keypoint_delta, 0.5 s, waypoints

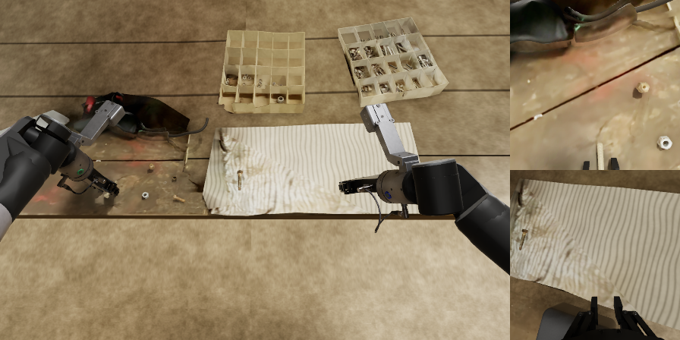R 181 747 347, -28 87 40, 95 20 23, 20. L -366 849 387, 4 99 10, 91 1 -42, 27. Camera 858, -2 89 46, 100 2 0

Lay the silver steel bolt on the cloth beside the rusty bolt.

R500500500505501501496499499 L501503503495500501503500497
